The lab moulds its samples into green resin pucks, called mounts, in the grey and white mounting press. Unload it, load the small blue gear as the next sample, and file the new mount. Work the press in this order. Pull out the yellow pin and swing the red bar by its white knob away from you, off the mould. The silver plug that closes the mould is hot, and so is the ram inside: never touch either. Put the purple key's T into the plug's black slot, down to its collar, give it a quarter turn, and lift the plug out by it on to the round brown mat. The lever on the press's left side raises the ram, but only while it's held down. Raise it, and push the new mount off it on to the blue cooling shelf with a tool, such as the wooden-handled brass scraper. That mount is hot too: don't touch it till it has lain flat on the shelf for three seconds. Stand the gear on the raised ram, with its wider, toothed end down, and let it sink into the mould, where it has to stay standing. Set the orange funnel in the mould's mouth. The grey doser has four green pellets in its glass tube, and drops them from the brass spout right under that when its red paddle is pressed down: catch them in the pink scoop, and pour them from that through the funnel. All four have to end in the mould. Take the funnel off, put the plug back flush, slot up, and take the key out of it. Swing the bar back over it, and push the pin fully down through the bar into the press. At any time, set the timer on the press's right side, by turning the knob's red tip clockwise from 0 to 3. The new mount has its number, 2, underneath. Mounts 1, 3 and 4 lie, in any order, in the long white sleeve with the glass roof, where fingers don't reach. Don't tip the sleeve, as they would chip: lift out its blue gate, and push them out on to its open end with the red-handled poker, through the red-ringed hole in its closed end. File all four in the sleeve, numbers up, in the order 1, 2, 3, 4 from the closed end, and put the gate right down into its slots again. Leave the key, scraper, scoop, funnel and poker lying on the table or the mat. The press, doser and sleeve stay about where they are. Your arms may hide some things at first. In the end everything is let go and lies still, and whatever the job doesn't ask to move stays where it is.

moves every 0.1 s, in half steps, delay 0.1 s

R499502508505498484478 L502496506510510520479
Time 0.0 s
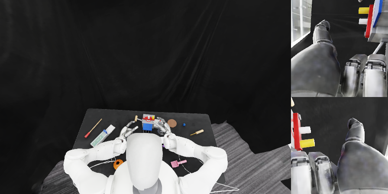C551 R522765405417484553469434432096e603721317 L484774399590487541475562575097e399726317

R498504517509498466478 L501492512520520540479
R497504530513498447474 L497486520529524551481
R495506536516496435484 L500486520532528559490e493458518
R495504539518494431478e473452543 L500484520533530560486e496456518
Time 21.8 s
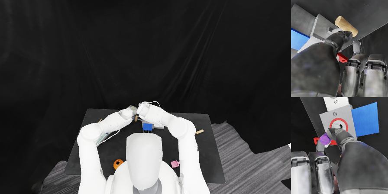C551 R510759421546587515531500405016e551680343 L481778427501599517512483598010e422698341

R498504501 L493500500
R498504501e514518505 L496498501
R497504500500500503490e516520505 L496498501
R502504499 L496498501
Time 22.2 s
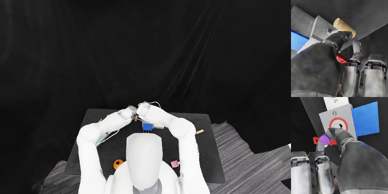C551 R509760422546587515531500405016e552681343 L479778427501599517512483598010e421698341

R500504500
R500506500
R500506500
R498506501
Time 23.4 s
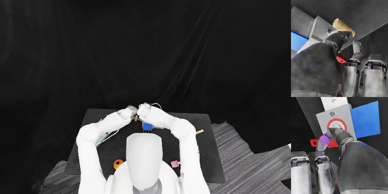C551 R510764421545588515531500405016e554686344 L479778427501598517513483598010e421698341

Re506516501
hold
R500500500
hold
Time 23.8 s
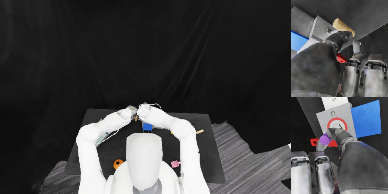C551 R509764422545588515531501405016e556687344 L479778427501598517513483598010e421698341

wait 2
R500500500500478500490
R500500500500458500490
R502500499500454500490
R502500499500452500490
R502500499500452500490
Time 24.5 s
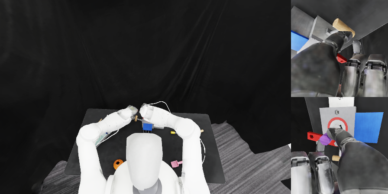C551 R509764422539588528558501418016e560684343 L479778427501598517513483598010e421698341

R502500499499452498490
R503500500499452498490
R503500500500454500490
R503500500500454500490
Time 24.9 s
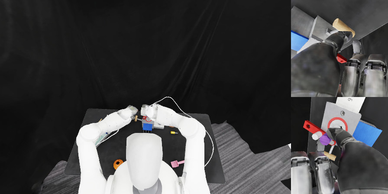C551 R509764422524588542585501448016e565681342 L479778427501598517513483598010e421698341

R503500500500452500490
R503500500500452500490
R502500499499452498490
R502500499499452498490
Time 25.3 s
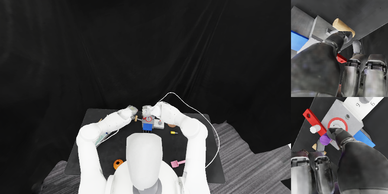C551 R509764422508588547598500482016e567683342 L479778427501598517513483598010e421698341

R503500500500452500490
R500500500500452500490
R500500500502452499490e468518507
R500500500502472499490e475506504
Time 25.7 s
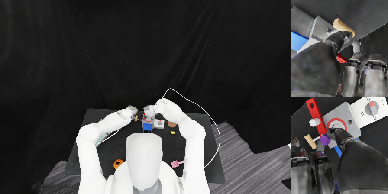C551 R510763422491588547598501518016e565686343 L479778427501598517513483598010e421698341

R500500500500494500490
R500500500
hold
hold
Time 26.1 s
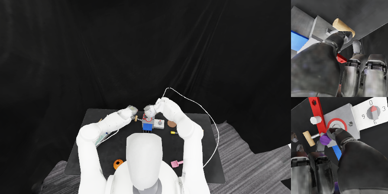C551 R510764422490588547598501521016e563686343 L479778427501598517513483598010e421698341

hold
R500484500
R500466500
R500452503
R498450501
R531466501502504499490
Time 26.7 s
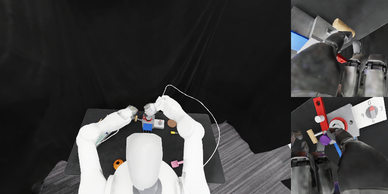C551 R510755422490588546598501520016e564680342 L479778427501598517513483598010e421698341

R567482502502510499490
R585498503500516500490
R587510502500518500490
R588520500500516500490
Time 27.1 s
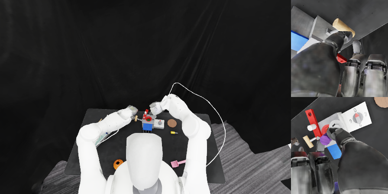C551 R526755422495588547599500511016e570675340 L479778427501598517513483598010e421698341

R590522502501516502490
R587528502501516502490
R587534502500516500490
R586540500500516500490
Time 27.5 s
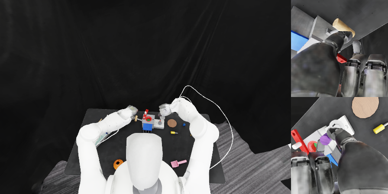C551 R545761422500588548600500499016e579677338 L479778427501598517513483598010e421698341

R587542502500516500490
R584548501500516500490
R578552501500514500490
R544530502500508500490
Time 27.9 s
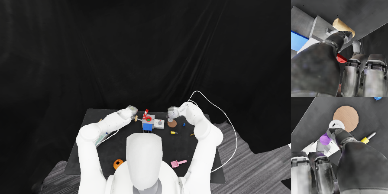C551 R563772422506588547599500487016e584682337 L479778427501598517513483598010e421698341

R510506500
hold
hold
hold
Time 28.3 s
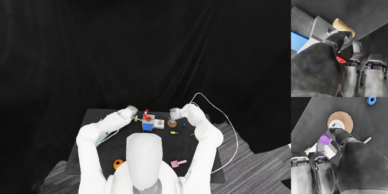C551 R564773422507588547599500486016e585684337 L479778427501598517513483598010e421698341

hold
R501510502
R501520502
R500522500501500502490
R498520501
R499514498
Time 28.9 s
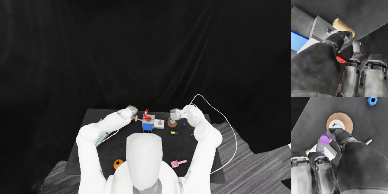C551 R564776422507588548599500486016e585686337 L479778427501598517513483598010e421698341

R497510500
R498504501500500500521
R497500500500498500521
R499498498501498502515e508506497
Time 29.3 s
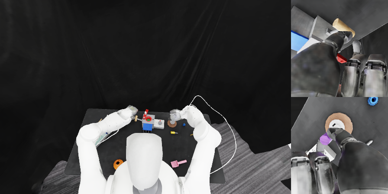C551 R564778422506587548599501486029e584688337 L479778427501598517513483598010e421698341

R499500498e508506497
hold
hold
hold
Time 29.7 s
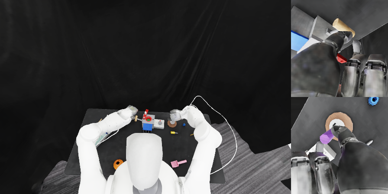C551 R564778422506587548599501486031e585688337 L479778427501598517513483598010e421698341

hold
hold
hold
hold
